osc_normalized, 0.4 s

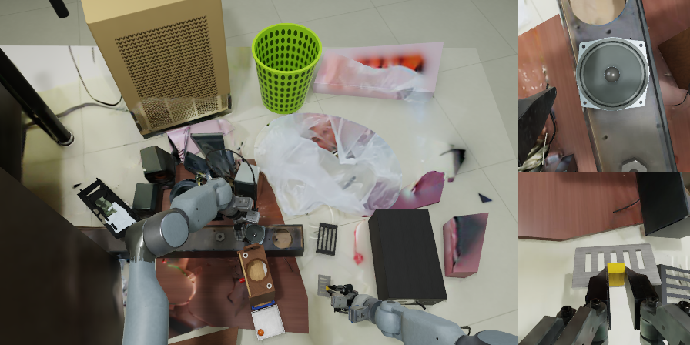R 366 -245 114, 45 50 -74, 86 -4 50, 14. L 564 47 184, -6 -34 -94, -99 17 0, 101. Camera 74 -16 1528, 48 3 -88, 2 -100 -2

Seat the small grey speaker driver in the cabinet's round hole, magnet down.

[-0.046, 0.037, 0.026, -0.283, -0.147, 0.322, 1.00, 0.002, -0.001, -0.010, -0.003, 0.009, 0.004, -1.00]
